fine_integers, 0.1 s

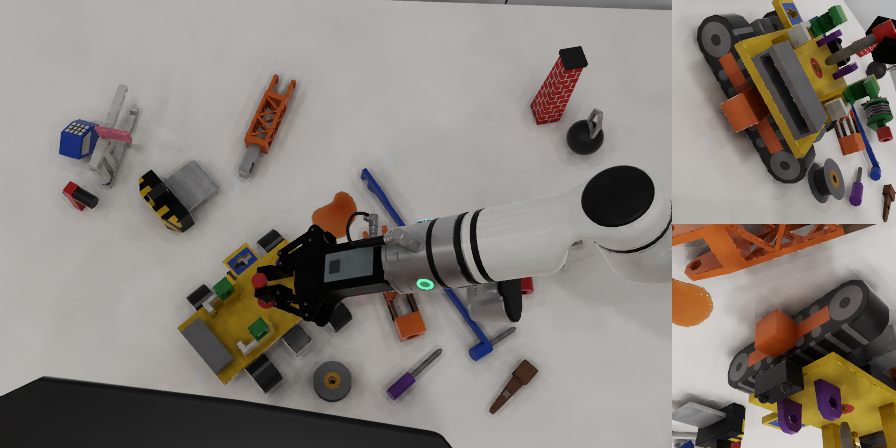R 302 19 109, 8 82 -57, -100 10 0, 13. L 161 31 53, 40 -75 -52, -11 -61 79, 0. Camera 97 -34 756, 38 -2 -93, -4 -100 0
30240,1946,10857,-15506,17100,8099,1307,16119,3061,5270,21624,1093,5210,0

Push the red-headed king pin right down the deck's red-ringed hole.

30252,1826,10360,-15474,17031,8115,0,16123,3069,5271,21615,1077,5216,0
